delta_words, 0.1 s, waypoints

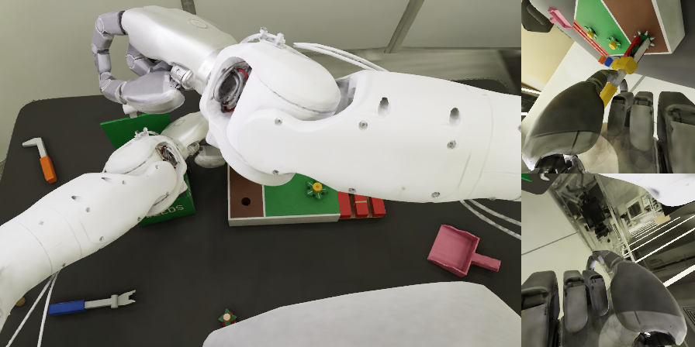R -175 330 289, -84 54 6, 7 23 -97, 0, tips -41 -88 189, -40 -90 189, -28 -73 100, -8 -77 94, 10 -85 84. L -34 646 390, 69 71 13, -14 -4 99, 11, tips -44 83 190, -45 102 189, -28 77 99, -7 79 94, 11 86 83. Camera 766, 0 89 45, 100 0 0

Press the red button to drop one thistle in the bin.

R near 1 tipnear 1t500500500i500500500 L up 10 tipaway 0 close 11t500499500i500500500
